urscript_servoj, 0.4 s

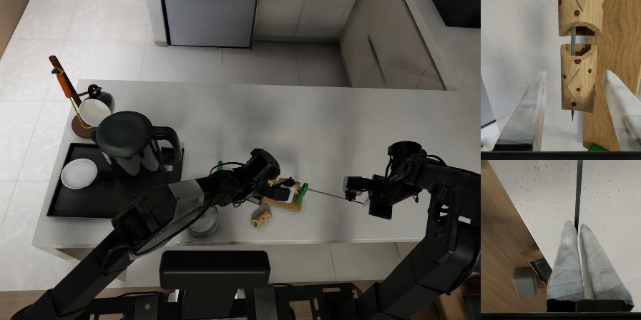R joints -18 108 -59 32 0 -93, 288 -428 110, 13 -3 -99, 96 -26 14, 3. L joints -57 147 -111 10 6 60, 360 -153 101, 46 -50 -74, -76 21 -62, 47. Camera -5 -3 871, 48 -9 -87, -2 -100 9
servoj([-0.3211, 1.8867, -1.0238, 0.5522, 0.0047, -1.6275]) # right
rq_move(248) # right
servoj([-0.9945, 2.5650, -1.9312, 0.1785, 0.1104, 1.0458]) # left
rq_move(132) # left

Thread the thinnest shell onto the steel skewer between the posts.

rq_move(255) # right
servoj([-1.0089, 2.4211, -1.7419, 0.1405, 0.1172, 0.9571]) # left
rq_move(130) # left
